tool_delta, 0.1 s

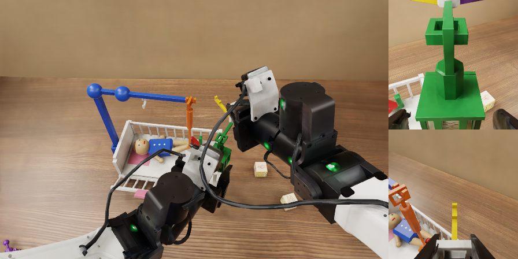R 67 419 373, -46 35 82, 87 0 49, 22. L 25 515 302, 51 26 82, 85 1 -53, 58. Camera 703, -3 80 61, 100 4 0

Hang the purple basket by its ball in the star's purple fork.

R500500500500500500489 L507499487501502498501
